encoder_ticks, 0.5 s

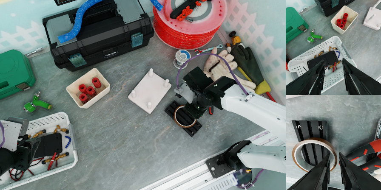R joints 13 84 47 -48 -2 -11, 235 -246 31, 6 5 -100, 40 -92 -2, 23. L joints 9 77 72 -59 22 38, 315 292 199, 46 -32 -83, -56 -83 0, 40. Camera 142 11 753, 29 -13 -95, -39 -92 0
2192,3002,2578,1499,2024,1925,23,2149,2922,2869,1372,2300,2482,40

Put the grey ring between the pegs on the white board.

2190,2994,2591,1480,2024,1925,0,2147,2924,2874,1374,2306,2486,40
